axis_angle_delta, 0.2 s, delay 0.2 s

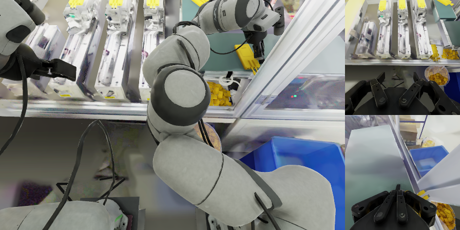R 583 -407 220, -20 -54 -82, -95 32 2, 0. L 349 290 381, 46 1 -89, -3 -100 -3, 88. Camera 49 0 719, 48 -3 -88, -2 -100 2

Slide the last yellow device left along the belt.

right position: -2.1 4.9 0.1; rotation: -0.42 -0.08 -0.90 4.1; gripper: 0.0
